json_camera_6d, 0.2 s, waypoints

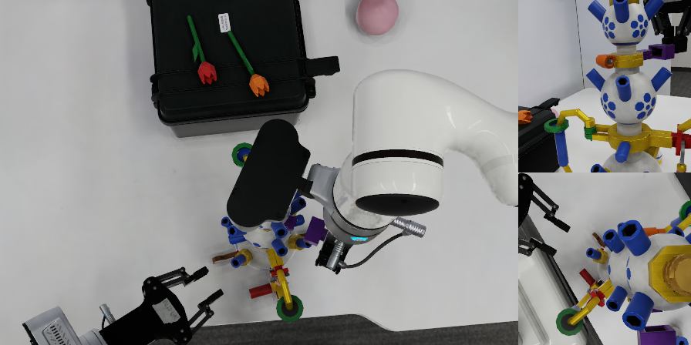R 86 73 724, 0 26 97, 39 -89 24, 13. L -69 143 807, 79 -46 41, 56 80 -20, 29. Camera 977, 0 -27 -96
{"right": {"position": [0.086, 0.073, 0.724], "rotation": [-0.921, -0.375, 0.101, 0.388, -0.889, 0.241], "gripper": 0.013}, "left": {"position": [-0.069, 0.143, 0.807], "rotation": [0.237, -0.386, -0.892, 0.565, 0.802, -0.197], "gripper": 0.029}}

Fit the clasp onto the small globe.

{"right": {"position": [0.082, 0.073, 0.724], "rotation": [-0.921, -0.377, 0.099, 0.390, -0.887, 0.246], "gripper": 0.000}, "left": {"position": [-0.068, 0.144, 0.808], "rotation": [0.237, -0.386, -0.892, 0.564, 0.802, -0.197], "gripper": 0.030}}
